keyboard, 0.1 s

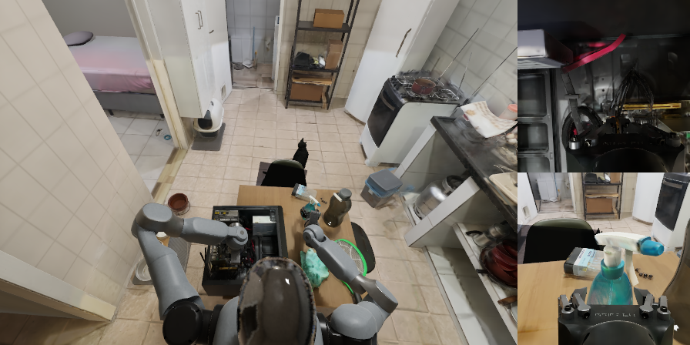R 334 1135 748, 19 49 85, 98 0 -22, 73. L -81 1192 430, 2 100 -3, -100 2 -2, 6. Camera 1241, 1 74 67, 100 -2 0

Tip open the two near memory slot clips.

R> z2 L> a1 r3 s1
